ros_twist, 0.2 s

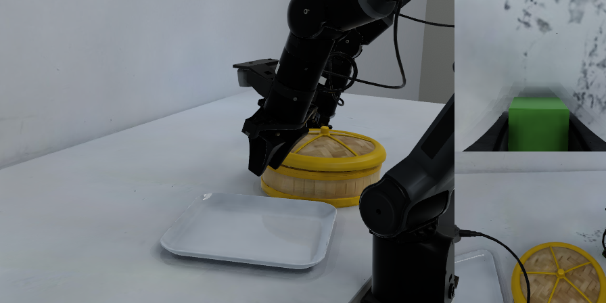R 341 -180 21, 23 14 -96, 50 -86 -1, 31. L 214 242 119, 36 -4 -93, 13 99 0, 32. Camera -192 984 387, 51 -81 -29, -85 -53 0

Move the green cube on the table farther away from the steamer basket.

right_twist: {linear: {x: 0.004, y: 0.000, z: 0.012}, angular: {x: 0.00, y: 0.00, z: 0.00}}
right_gripper: {position: 0.022}
left_twist: {linear: {x: 0.000, y: 0.000, z: 0.000}, angular: {x: 0.00, y: 0.00, z: 0.00}}
left_gripper: {position: 0.032}
